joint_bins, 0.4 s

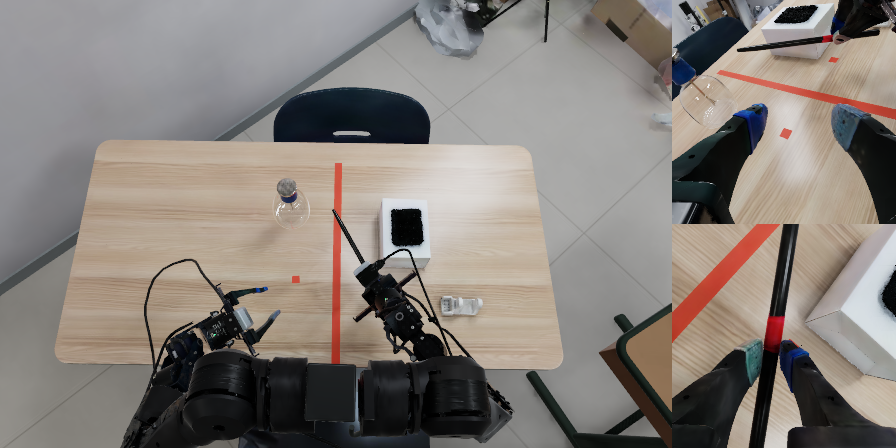R joints -4 28 -37 95 5 -3 -36, 266 -87 79, 61 22 -76, 59 -77 25, 12. L joints 25 -39 6 81 16 -29 -50, 200 144 152, 57 -80 -22, -82 -50 -28, 50. Camera -30 11 1179, 37 -1 -93, 2 -100 1

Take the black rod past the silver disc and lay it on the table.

135 156 119 137 114 156 147 0 125 121 128 164 134 125 177 138
